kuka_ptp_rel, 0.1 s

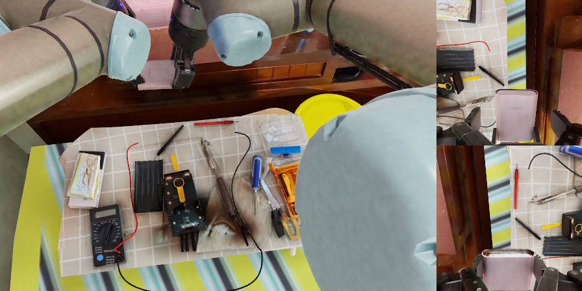R joints 104 -69 102 -127 -76 -75, 532 30 184, -1 25 -97, -100 0 1, 65. L joints 62 -76 108 -129 -105 62, 530 99 224, 0 -28 -96, 100 0 0, 87. Camera 70 -3 840, 41 -6 -91, -7 -100 3

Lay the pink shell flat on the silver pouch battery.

R: PTP_REL {A1 0.11, A2 -0.08, A3 0.03, A4 0.02, A5 0.00, A6 0.11}
R: GRIP(24.8)
L: GRIP(87.6)
